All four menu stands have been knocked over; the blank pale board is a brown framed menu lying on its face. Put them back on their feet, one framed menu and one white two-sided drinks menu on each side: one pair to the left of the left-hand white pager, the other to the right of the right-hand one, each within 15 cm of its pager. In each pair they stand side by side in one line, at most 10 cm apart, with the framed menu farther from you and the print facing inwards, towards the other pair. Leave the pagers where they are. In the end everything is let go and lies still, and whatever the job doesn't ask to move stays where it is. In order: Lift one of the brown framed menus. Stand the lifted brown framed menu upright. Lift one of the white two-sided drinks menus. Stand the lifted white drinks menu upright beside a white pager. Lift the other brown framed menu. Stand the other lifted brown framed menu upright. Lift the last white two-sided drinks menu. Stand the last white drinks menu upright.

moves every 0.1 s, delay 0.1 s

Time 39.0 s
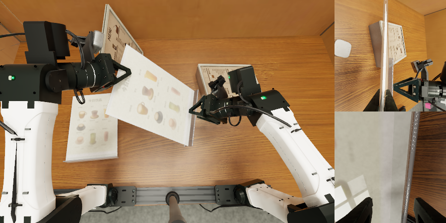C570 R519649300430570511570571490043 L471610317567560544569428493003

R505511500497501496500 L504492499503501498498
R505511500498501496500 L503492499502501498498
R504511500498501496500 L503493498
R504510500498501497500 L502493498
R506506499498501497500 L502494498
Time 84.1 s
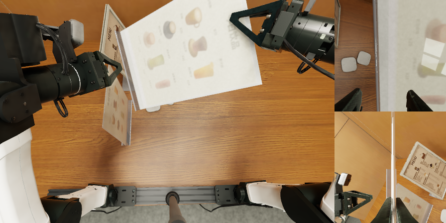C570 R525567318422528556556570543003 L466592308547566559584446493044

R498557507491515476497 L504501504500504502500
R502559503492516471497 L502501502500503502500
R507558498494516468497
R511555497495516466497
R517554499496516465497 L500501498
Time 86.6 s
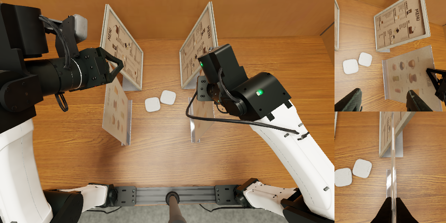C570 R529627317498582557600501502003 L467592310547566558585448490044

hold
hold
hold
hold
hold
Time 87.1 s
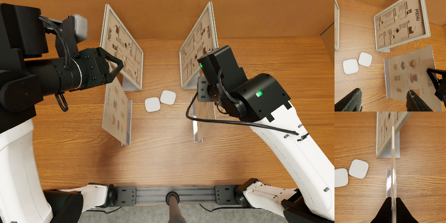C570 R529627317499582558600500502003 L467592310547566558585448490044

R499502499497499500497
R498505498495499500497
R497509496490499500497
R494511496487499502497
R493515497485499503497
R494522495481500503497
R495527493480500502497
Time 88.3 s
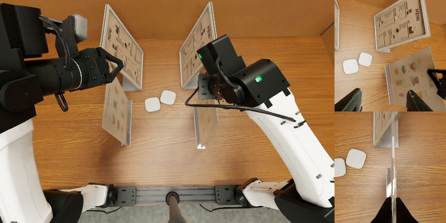C570 R530628316501588547600498502003 L467592310547566558585448490044

R494534488481499501497
R494534488482499501498
R494534488482499501497
R494534488482499501497
R493533490483499501498
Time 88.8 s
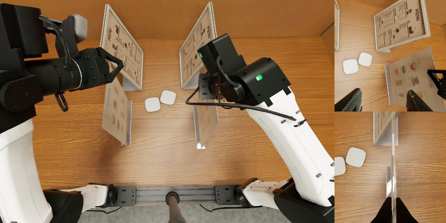C570 R531628315500589546600499502003 L467592310547566558585448490044

R493533490483499501497
R493533490483499501497
R493536489483499501497
R493538488482499501497
R493540487482499501497
R492543487481499501497
R492544486480499502497
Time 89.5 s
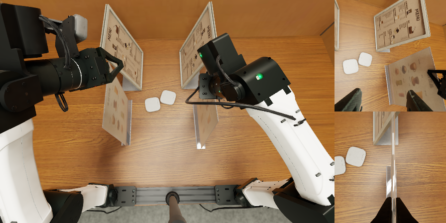C570 R531628315500589546600499502003 L467592310547567558585448490044

R491545486480499501497
R491548486479499501497
R500500500500500500497
R500500500
R500504500
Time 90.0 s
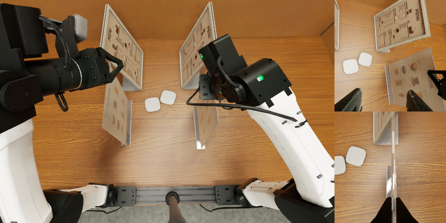C570 R531628315500589546600499502003 L467592310547567558585448490044

R501505499
R501508498496500499497
R500511498495500500497
R500513498495500500497
R499515497494500500497
R499519496493500499497
R499520496493500499497
R499523496492500499497
R499526496491500499497
R498527496490500499497
R500500500500500500497
hold
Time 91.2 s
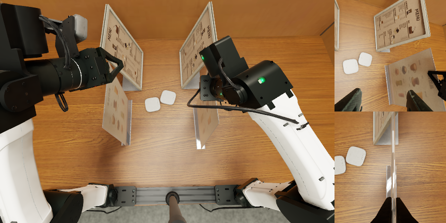C570 R531628314500589546600499502003 L467592310547567558585448490044

R500500500
hold
R500503500
R500506499497500500497
R500508499497500500497
R499511499496500500497
R499514498495500500497
R499515498495500500497
R498518498494500500497
R498521498493500500497
R498522498492500500497
R500500500500500500497
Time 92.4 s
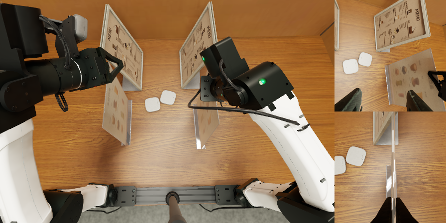C570 R531628314500588547600500502003 L467592310547567558585448490044

R500500500
hold
hold
R500501500499500500540
R500501500499500500540
R500500501500500501526
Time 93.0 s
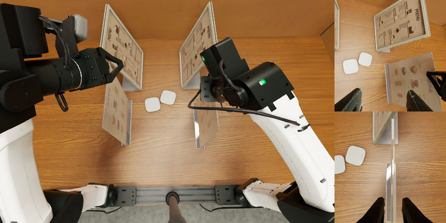C570 R531628314500589546600499502041 L467592310547567558585448490044

hold
hold
hold
hold
hold
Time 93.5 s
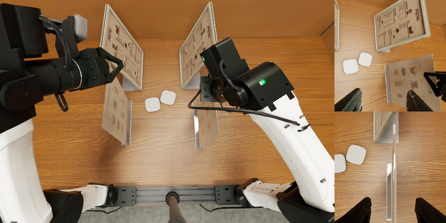C570 R531628314499589546600500502045 L467592310547567558585448490044

hold
hold
R500497499
R500493496
R500482491
R500470487
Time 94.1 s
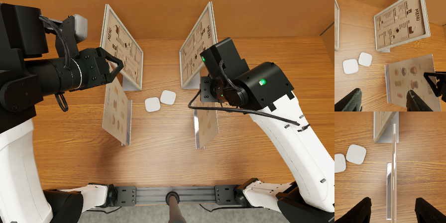C570 R532628312500590544600499502045 L467592310547567558585448490044

R496459488504501502500
R493457489505501503500
R487467497507501504500
R483477505510501505500
R486490503506500501500
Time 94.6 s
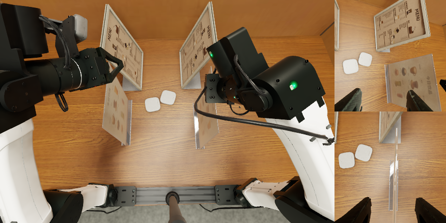C570 R529614308495587550600503505045 L467592310547567558585448490044

R491496500503501498500
R496498500501502497500
R498498501501502498500
R499496501502502499500
R500495500502502500500
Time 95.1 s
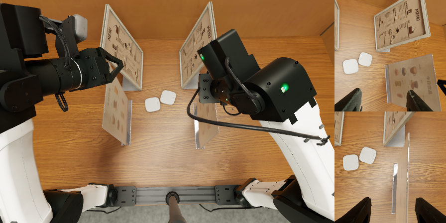C570 R527614308496586550600501506045 L467592310547567558585448490044

R500495500
R500495500
R500495500
R500497500
hold
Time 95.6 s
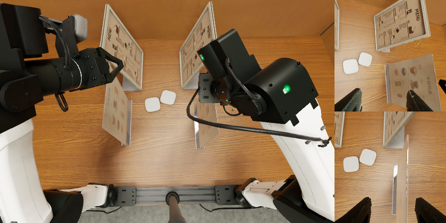C570 R527612308496585552600502505045 L467592310547567558585448490045

hold
hold
hold
hold
hold
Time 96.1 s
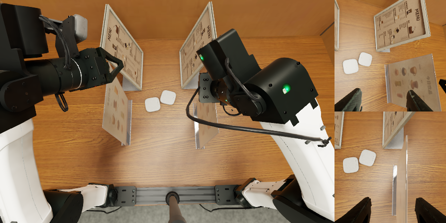C570 R527613308497585552600501505045 L467592310547567558585448490045

hold
hold
hold
hold
hold
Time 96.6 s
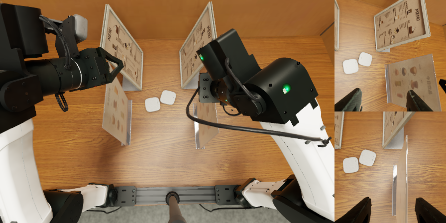C570 R527613308497585552600501505045 L467592310547567558585448490045

hold
hold
hold
hold
hold
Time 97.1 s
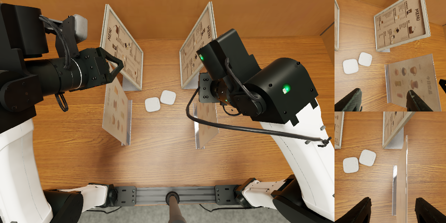C570 R527613308497585552600501505045 L467592310547567558585448490045

done
